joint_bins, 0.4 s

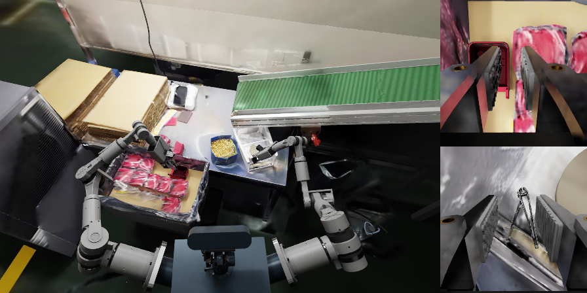R joints -59 86 106 -81 42 94 -35, 594 -207 69, 24 46 -86, 73 -67 -15, 32. L joints 18 63 -46 -78 -91 92 47, 492 231 181, -10 -33 -94, -97 26 1, 16. Camera -156 -6 1311, 56 -1 -83, -3 -100 -1

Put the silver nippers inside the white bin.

133 122 130 126 133 137 132 108 128 128 128 128 128 128 128 56
